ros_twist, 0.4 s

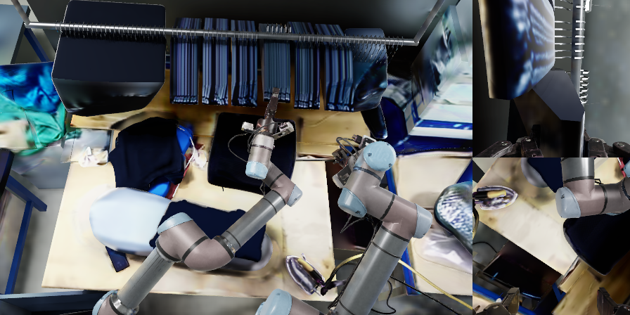R 503 -398 578, 27 -2 -96, 80 57 21, 87. L 835 -189 553, 93 -24 27, -28 -1 96, 45. Camera -10 -1 1738, 44 -3 -90, -1 -100 3

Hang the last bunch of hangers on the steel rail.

right_twist: {linear: {x: 0.000, y: 0.000, z: 0.000}, angular: {x: 0.00, y: 0.00, z: 0.00}}
right_gripper: {position: 0.088}
left_twist: {linear: {x: 0.008, y: -0.001, z: -0.041}, angular: {x: 0.00, y: -0.12, z: 0.00}}
left_gripper: {position: 0.005}
